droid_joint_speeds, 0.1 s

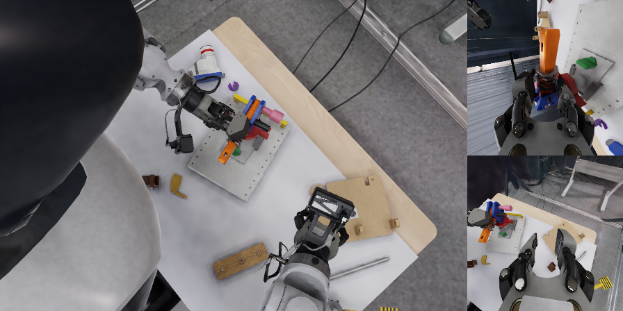R joints -107 -30 71 -125 -47 16 11, 373 -203 249, 80 38 -47, 42 -91 -1, 35. L joints 24 -53 32 -80 121 32 4, 358 44 141, 30 -87 -39, -14 36 -92, 37. Camera 142 -192 1115, 17 20 -96, 76 -65 0

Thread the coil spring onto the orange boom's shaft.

[0.00, 0.00, 0.00, 0.00, 0.00, 0.00, 0.00, 0.70, -0.02, 0.01, 0.00, -0.01, -0.02, -0.01, 0.02, 0.58]
